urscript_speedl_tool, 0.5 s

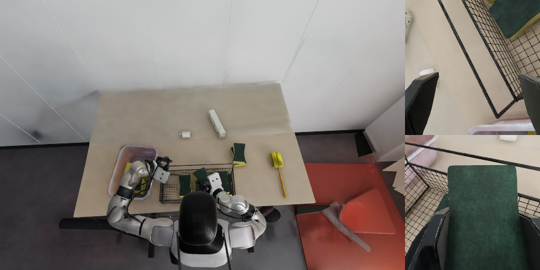R -13 977 332, -54 45 71, 84 20 51, 51. L -180 951 380, 53 78 32, -44 58 -69, 68. Camera 1110, -2 86 50, 100 2 0

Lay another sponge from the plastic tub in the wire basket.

speedl(in_tool([-0.003, 0.003, 0.004, -0.26, -0.04, 0.01]), a=5) # right
rq_move(141) # right
speedl(in_tool([-0.092, 0.043, -0.011, -0.18, -0.37, -0.16]), a=5) # left
rq_move(40) # left
